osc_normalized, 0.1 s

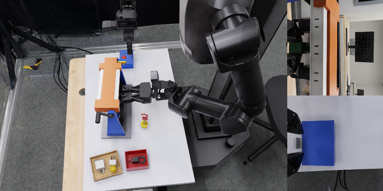R 289 -270 87, 0 0 -100, -7 -100 0, 34. L 377 80 196, 99 -11 -12, -11 -99 0, 22. Camera 312 724 1192, -5 -53 -85, -99 10 0

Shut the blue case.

[0.000, 0.000, 0.000, 0.000, 0.000, 0.000, 0.24, 0.003, -0.003, -0.009, 0.000, 0.000, 0.000, 0.81]
